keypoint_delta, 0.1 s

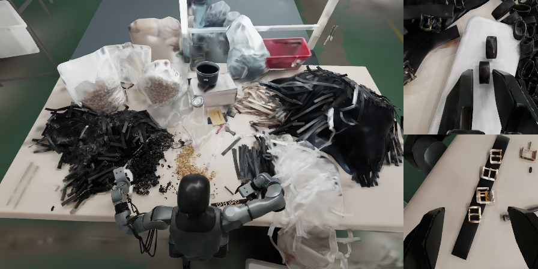R 204 1088 288, -56 76 -32, -48 2 88, 59. L -413 1116 395, -24 77 59, 92 0 38, 18. Camera 1159, 1 85 53, 100 -1 0

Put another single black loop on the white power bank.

R500500500502500496497500504 L501490500503501502495501498
